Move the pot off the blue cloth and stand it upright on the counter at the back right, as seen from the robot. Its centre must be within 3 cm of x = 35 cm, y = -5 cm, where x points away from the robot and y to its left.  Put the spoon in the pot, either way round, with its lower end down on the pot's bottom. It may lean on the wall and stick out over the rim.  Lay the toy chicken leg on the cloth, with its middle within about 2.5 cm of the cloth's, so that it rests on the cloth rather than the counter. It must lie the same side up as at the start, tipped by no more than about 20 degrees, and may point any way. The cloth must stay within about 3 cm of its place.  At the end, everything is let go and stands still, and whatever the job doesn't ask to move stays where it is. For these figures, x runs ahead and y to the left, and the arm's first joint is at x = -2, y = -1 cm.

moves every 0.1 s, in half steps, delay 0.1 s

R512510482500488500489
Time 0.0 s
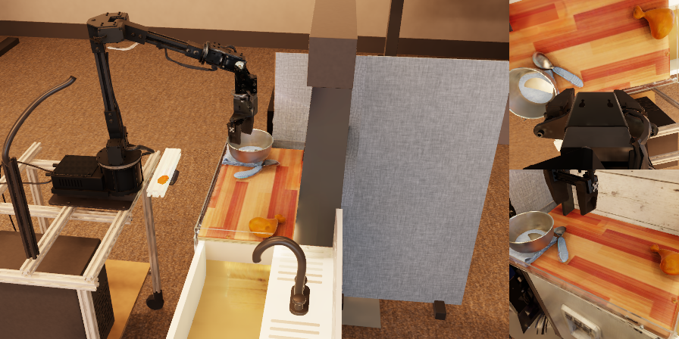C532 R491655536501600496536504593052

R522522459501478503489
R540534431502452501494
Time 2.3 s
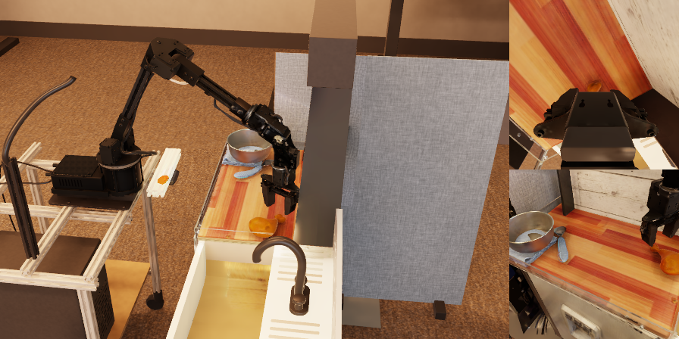C532 R512679502501600499423501564042

R498548511
R493542510
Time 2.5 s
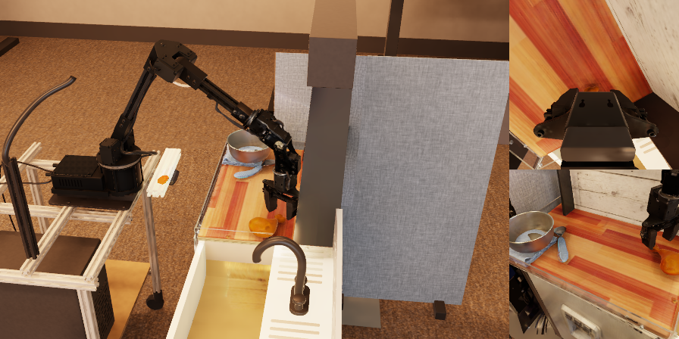C532 R512683501502600499423502564042

R491532506
R494516506501502503460
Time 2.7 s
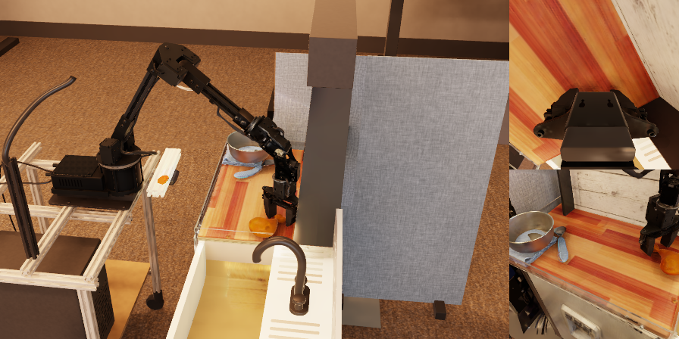C532 R512686501501600499423502564042

R495508508501500503460
R494506506501500503473
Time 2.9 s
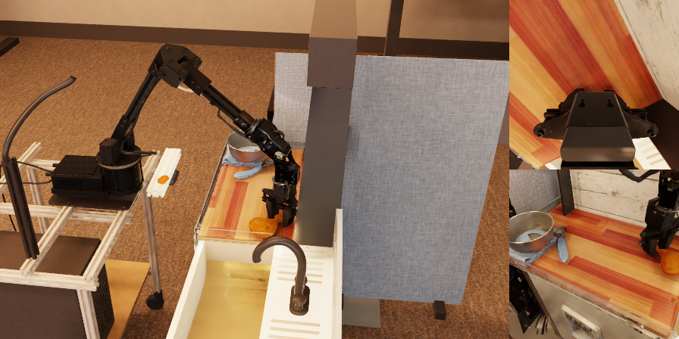C532 R512687501501600499423502564024

R496504507501500503479
R496504507501500503479
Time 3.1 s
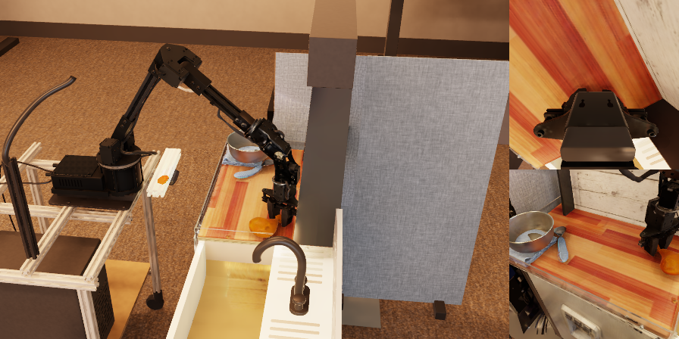C532 R512687501501600499423502564021

R497504505500500500479
R495504504
R497504505
R498502503
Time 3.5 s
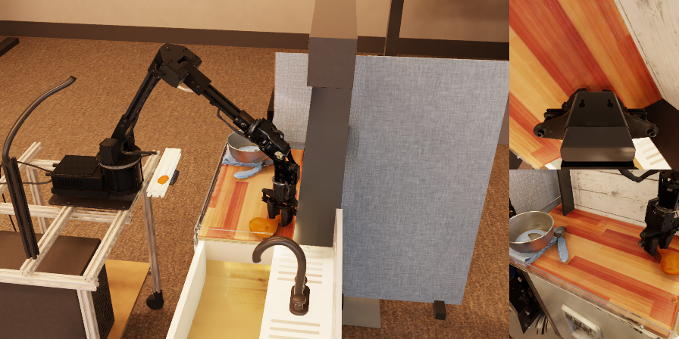C532 R512687502502600499423502564021

R496504502
hold
R498502503
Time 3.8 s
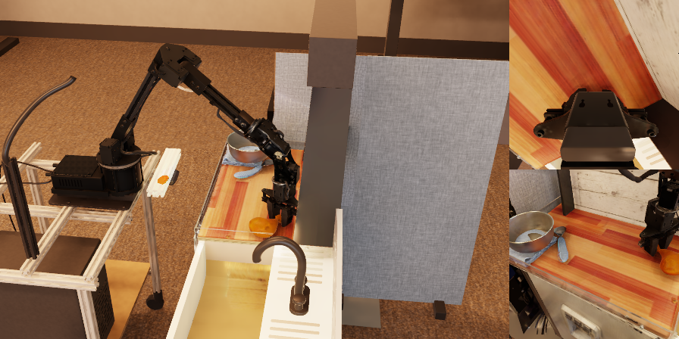C532 R512687502502600499423502564021

hold
R500482519
R499466538
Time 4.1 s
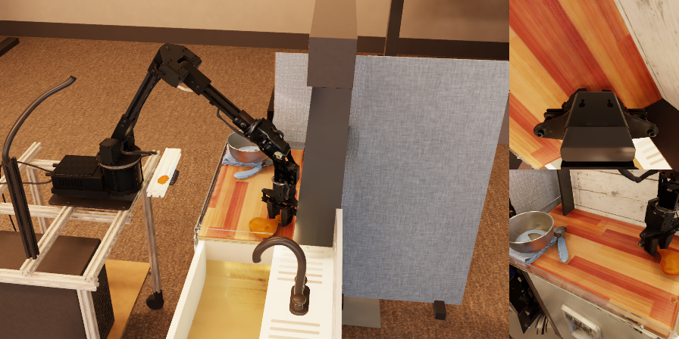C532 R512687502502600499424502564021

R501460582500500500490
R497464618500506500490
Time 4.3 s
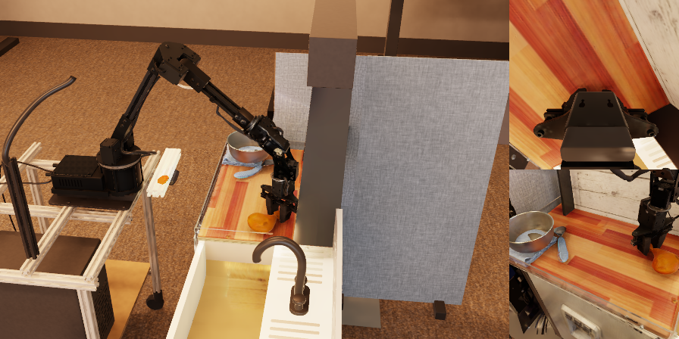C532 R510687509499600500426499567021

R499476638499504497490
R498488642499502497490
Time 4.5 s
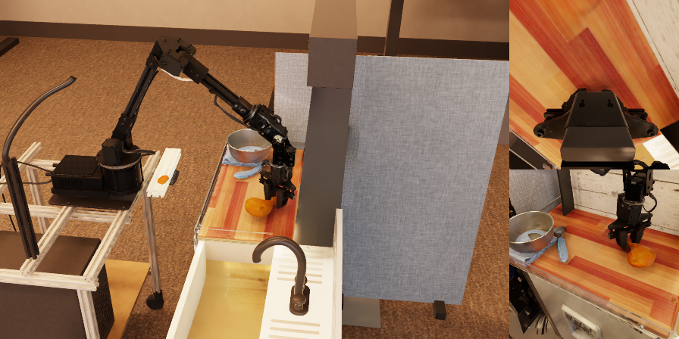C532 R510686520498600500428499569021

R500504607501500496490
R503514576501498496490
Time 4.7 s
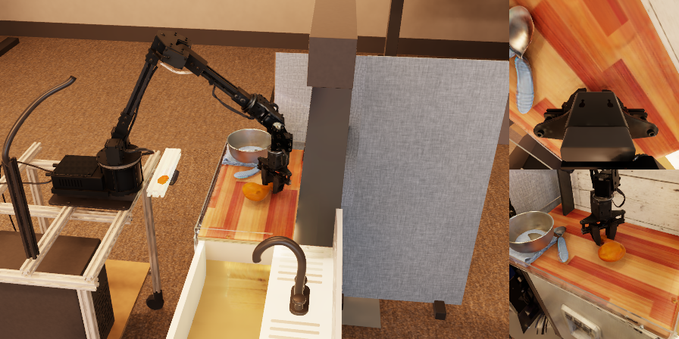C532 R508686533496600499429498570021

R507516538
R507516512
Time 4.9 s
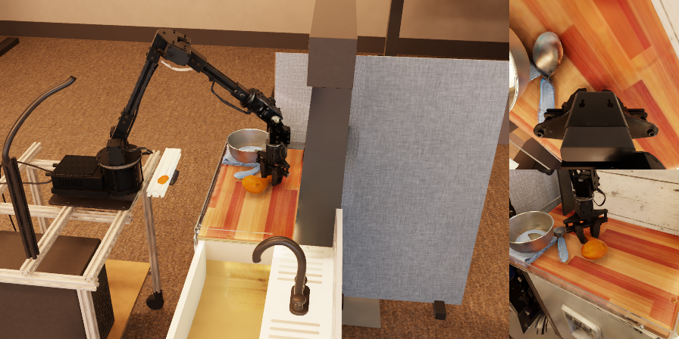C532 R508687540498600499428499569021

R506508499499500497514
R508502495499502497513
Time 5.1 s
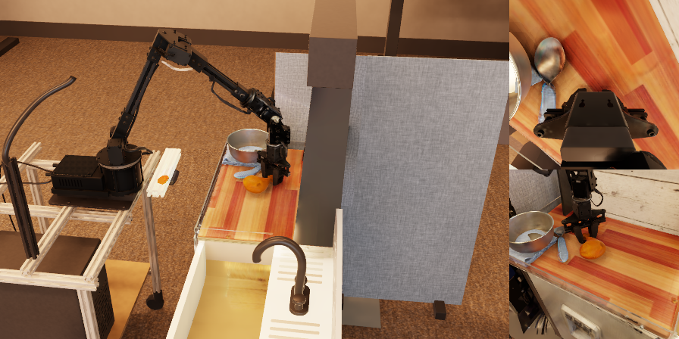C532 R509687541500600500428500569021

R506502494499502497510
R505500496
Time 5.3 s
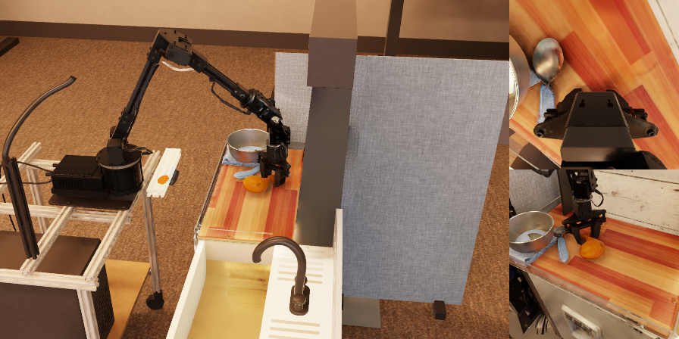C532 R509688541500600500428500570031

R505498496
R505498496
R505500496
R505498496
R504498498
hold
R503476499
R502454501
R488430511506534499505
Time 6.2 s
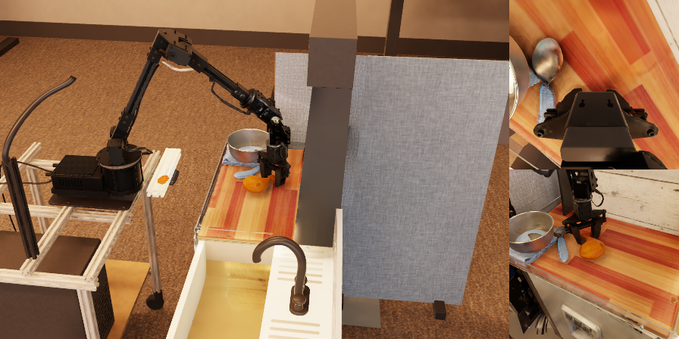C532 R508688541499600500429500570032

R476412522512568500505
R465424535514580497500
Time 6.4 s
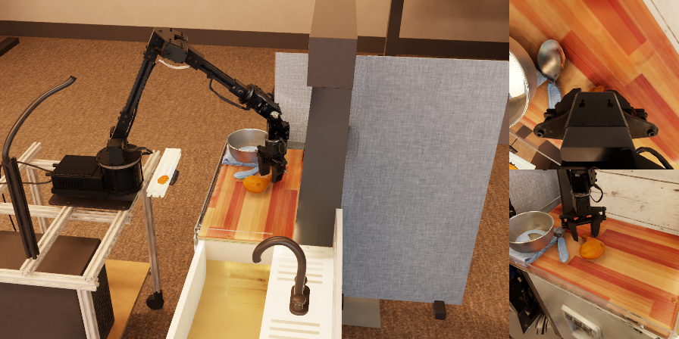C532 R507682542498600502443498582035

R452452540514584500500
R441474547515582503500
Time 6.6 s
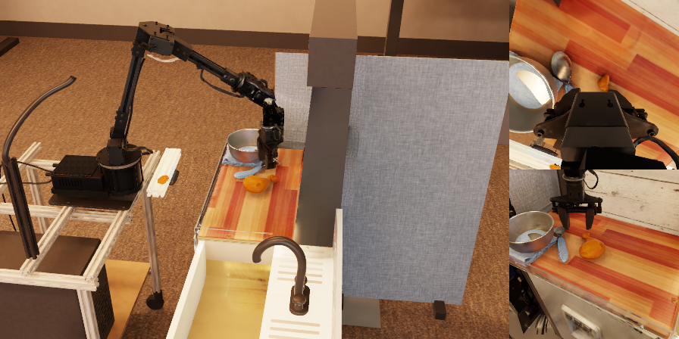C532 R503676545499600507473493596036

R441482550516582501500
R444488549513566499500
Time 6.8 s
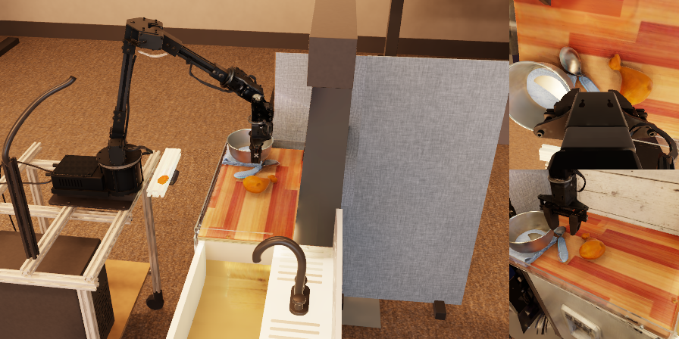C532 R497675550500599511506489599036

R446492546508550498500
R469492530507524497500
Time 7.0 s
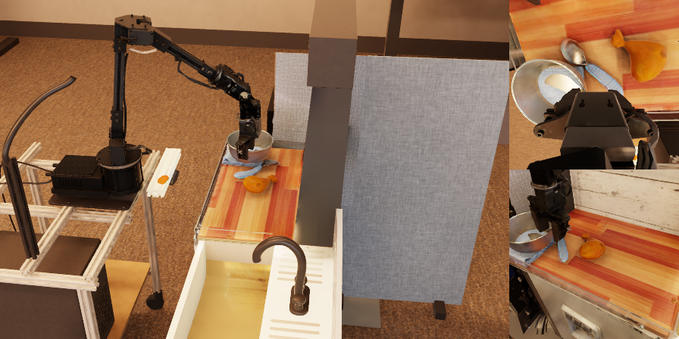C532 R491675555504599514535485593036

R487492513
R501490503
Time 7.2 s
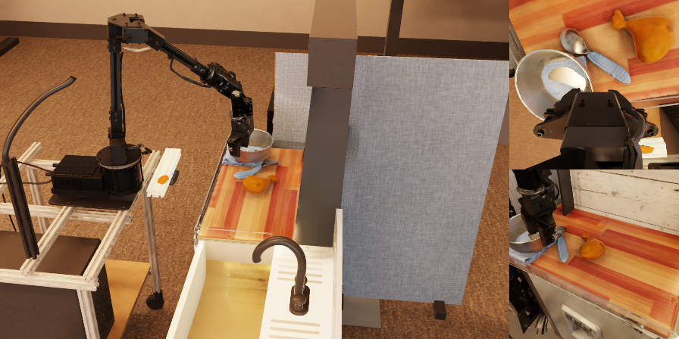C532 R489675556504599515537484592036

R499492502
R499492502
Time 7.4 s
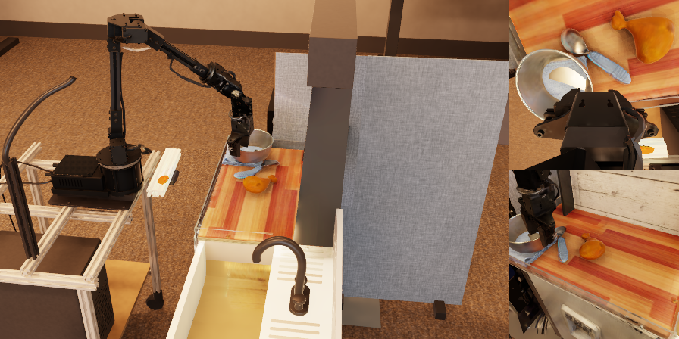C532 R489675556504599515537484592036

R499492502
R499494502
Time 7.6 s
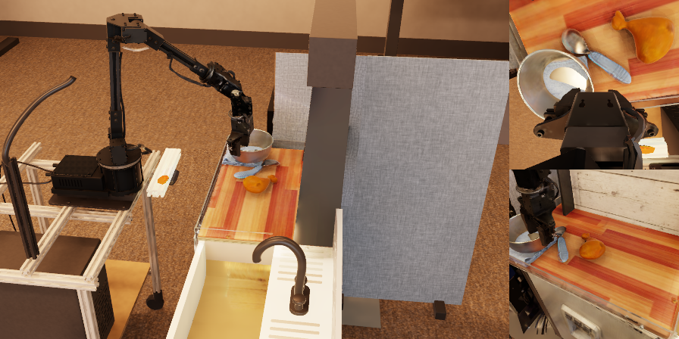C532 R489674557505599516537484591036

hold
hold
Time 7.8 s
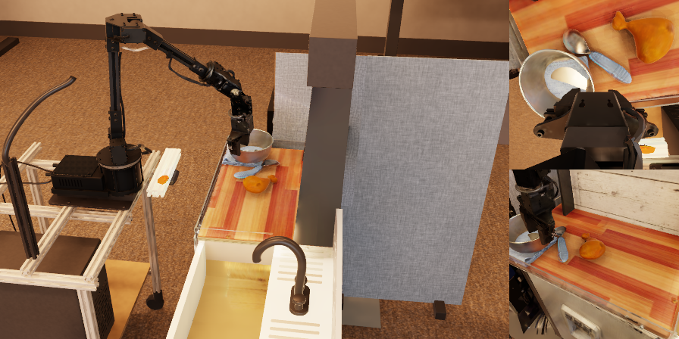C532 R489674557505599516537483591036

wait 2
R501520506
R506540509
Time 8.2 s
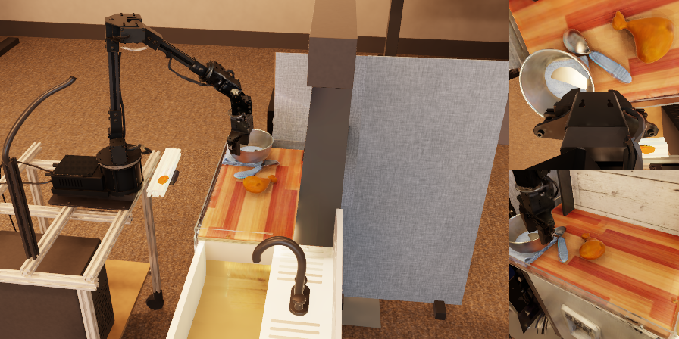C532 R489674557506598516537482591036

R503546509
R500544507
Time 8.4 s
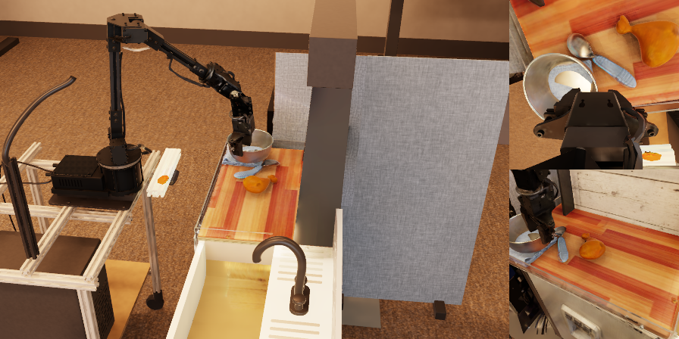C532 R491676558509598517537481591036

R497526505498498503463
R496512502498500503463
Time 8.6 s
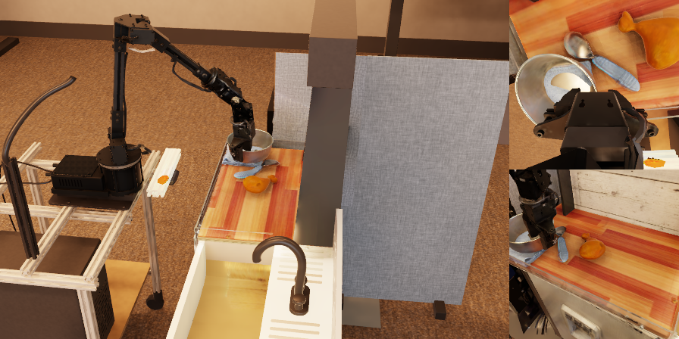C532 R491679558508598517537481591029

R499506502499500502478
R500506500
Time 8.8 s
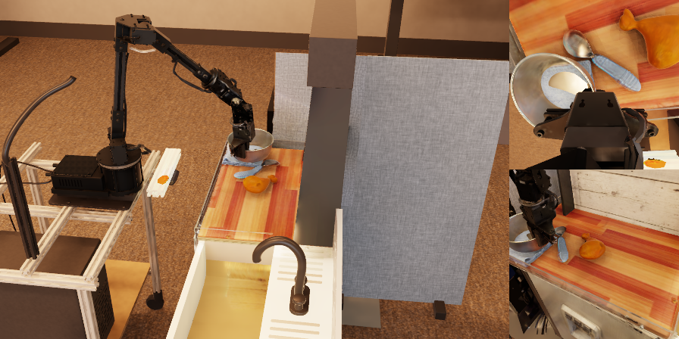C532 R491679559508598517537481591004

R500506500
R500504500
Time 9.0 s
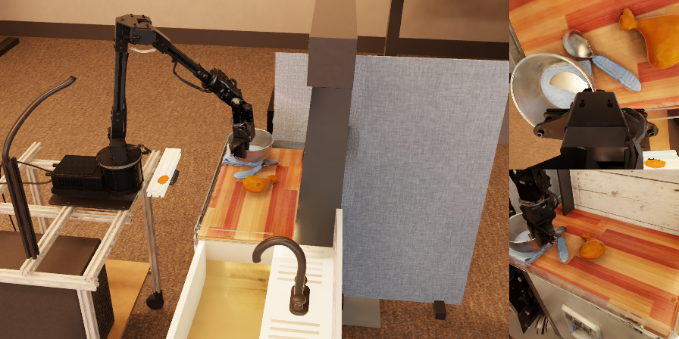C532 R491680559507598517537481591004

R498506499
R500504500
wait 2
R499480497
R501458496
R512440460500504500496
R520432422499508497496
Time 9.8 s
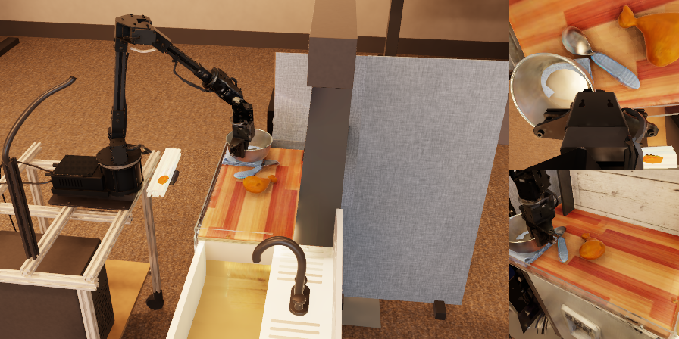C532 R488678558501599516537485592004

R539442389501516491496
R541464367500520493496
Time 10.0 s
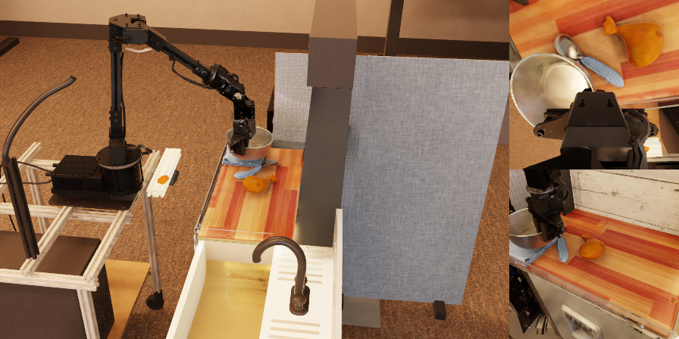C532 R491673551503599516539484591004

R537480359499522497496
R537488359499524497496
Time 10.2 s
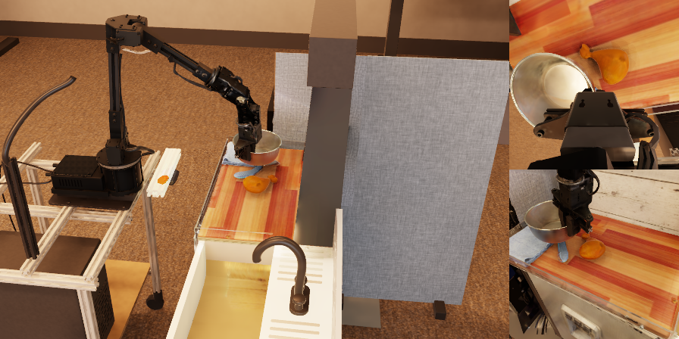C532 R495670538507598516543482589004

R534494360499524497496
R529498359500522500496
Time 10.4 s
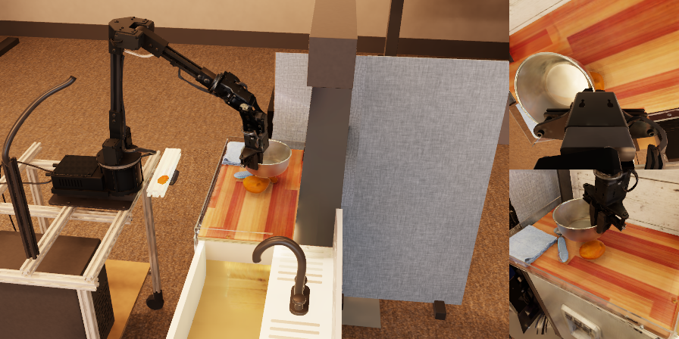C532 R500669525510598515548482586002

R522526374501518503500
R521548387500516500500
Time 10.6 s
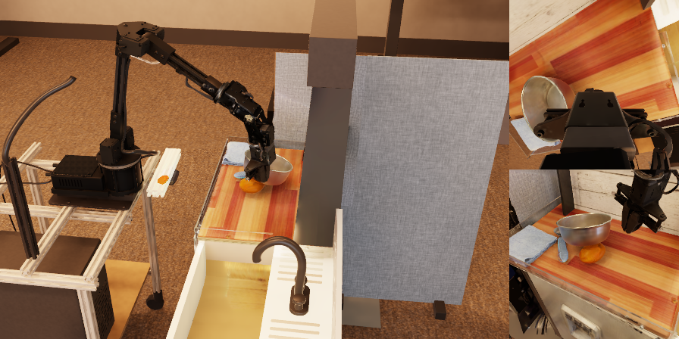C532 R504670510511598515554482582000

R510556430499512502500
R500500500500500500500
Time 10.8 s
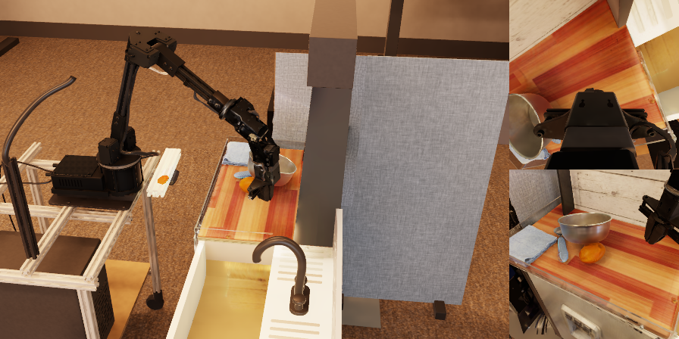C532 R504676503509598515557483580000

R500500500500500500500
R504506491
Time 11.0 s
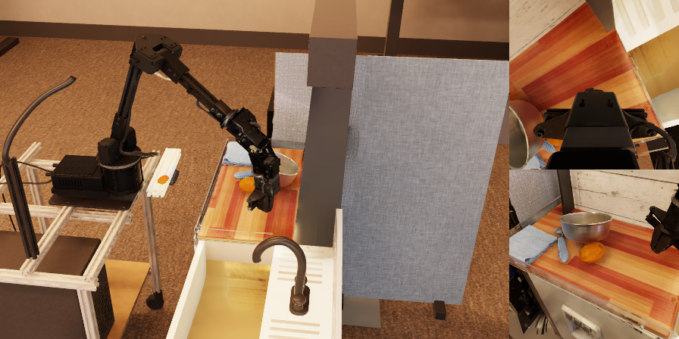C532 R505678503509599515558483580000

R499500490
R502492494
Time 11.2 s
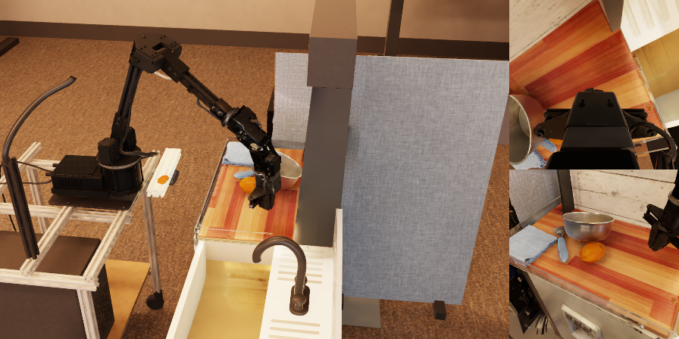C532 R505678503509599515558483580000

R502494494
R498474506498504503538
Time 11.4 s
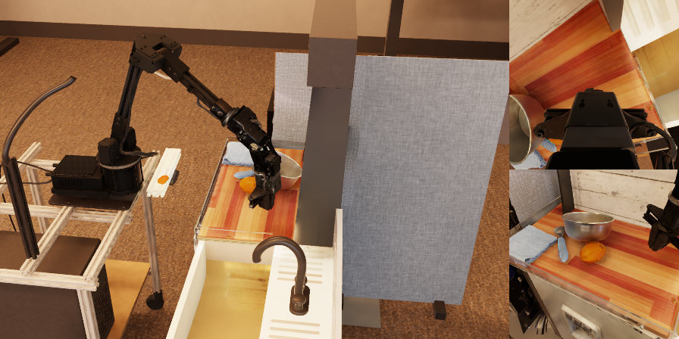C532 R505678503509599515558483580000

R497452515497508508538
R497434548492516519527
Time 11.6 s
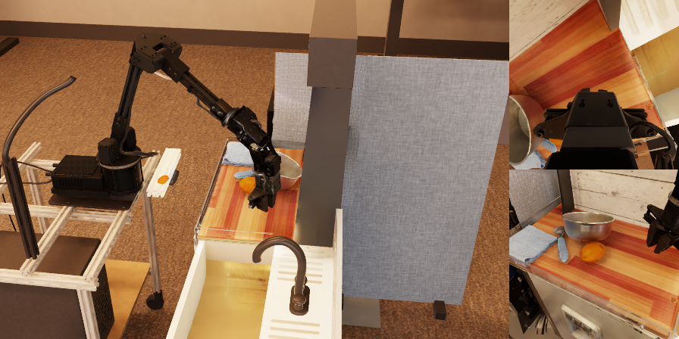C532 R504678503506599515560484578020

R500420577489520528508
R503440609486518532500
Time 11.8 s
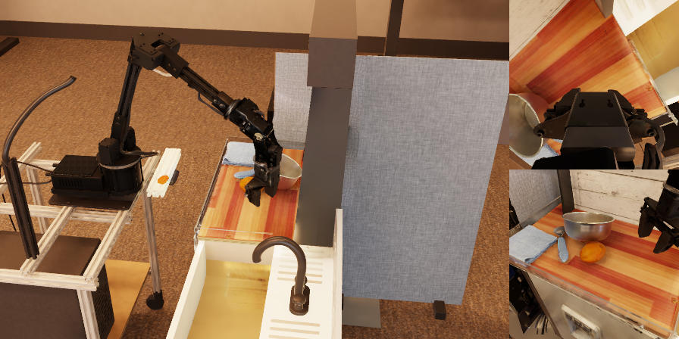C532 R503672508497599513569493572037

R504468622485520533500
R501490605491512528500
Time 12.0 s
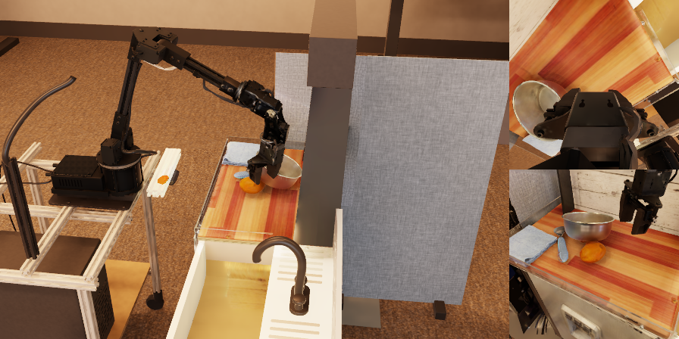C532 R503667518486599509576505565037

R503500583495504516500
R499504542496502509500
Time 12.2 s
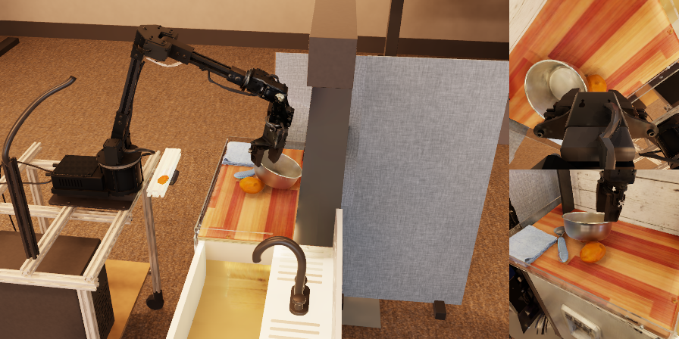C532 R503665529480598507577512562037

R498498513
R502492501
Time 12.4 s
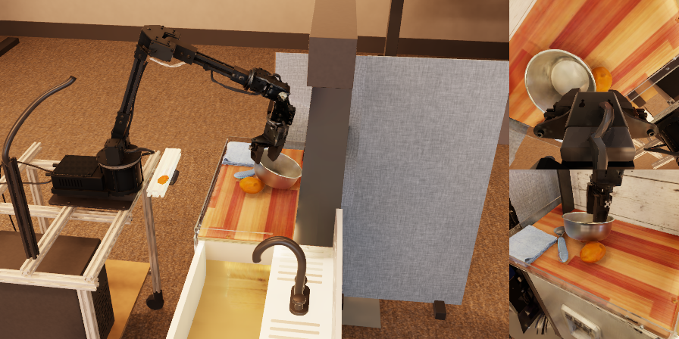C532 R503667533477597506577514562037

R501492498
R499494497
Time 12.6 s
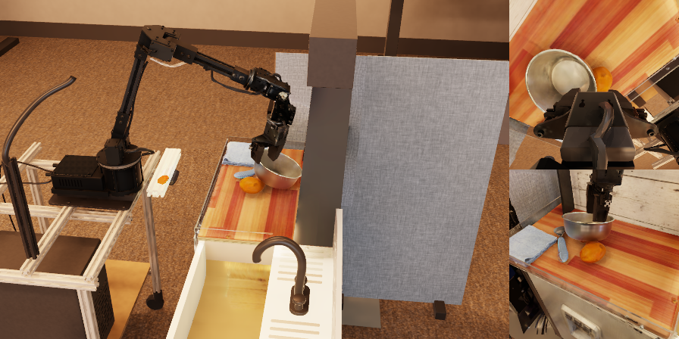C532 R503666533477597506577515562037

R498496499
hold
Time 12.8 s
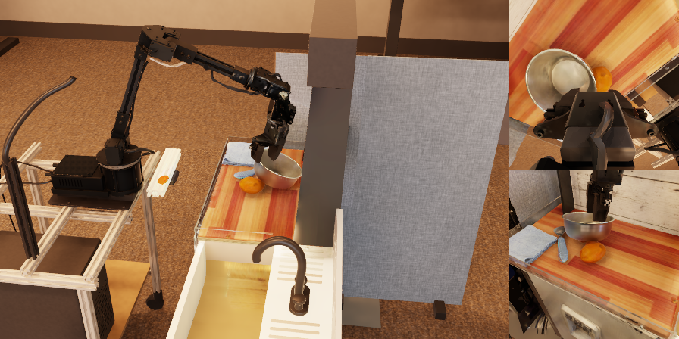C532 R503666533476597506577515562037

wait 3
R496522502
R490546505501498498500
R488550504
R488546504
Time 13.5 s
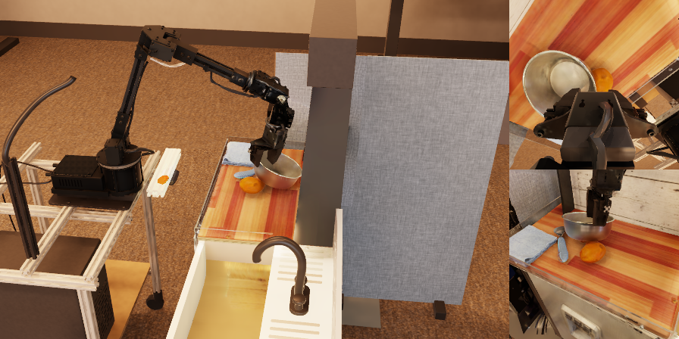C532 R502671533477597506578515561037

R493526503502500501462
R496512502502500501462
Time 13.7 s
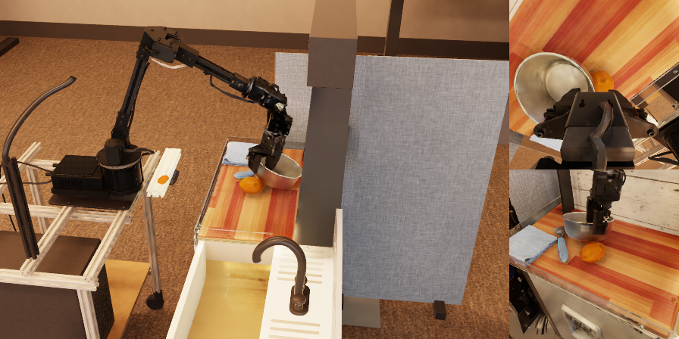C532 R502673533477597506578515561030

R499506502503500499477
R497508501
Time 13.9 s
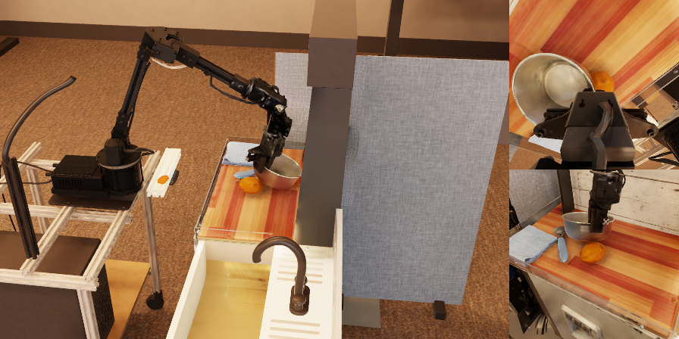C532 R501674532476597506578515561004

R499506502
R499506502
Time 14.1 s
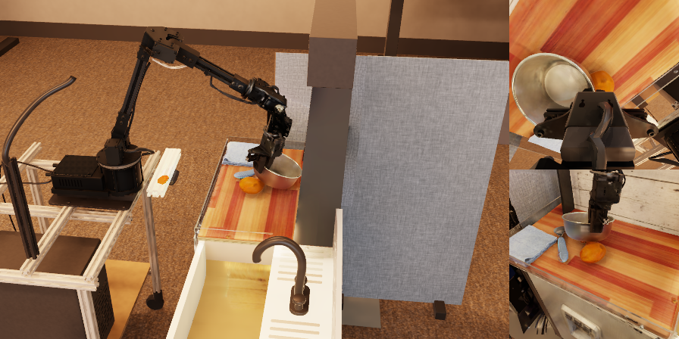C532 R501674532477597506578515561004

R499506502
R499504502
